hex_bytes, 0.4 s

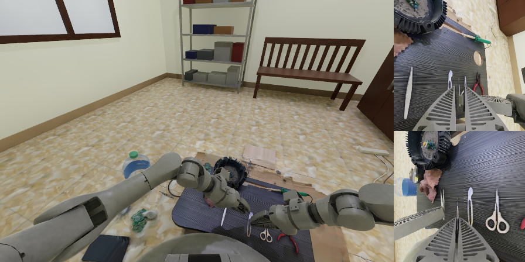R 234 664 341, -54 79 29, 73 61 -31, 2. L 208 639 377, 68 73 4, 71 -64 -30, 18. Base. Camera 727, 0 54 84, 100 -1 0

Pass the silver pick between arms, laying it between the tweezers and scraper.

8387C27F781A8257F8FFF7FA800812800800800D97800800800
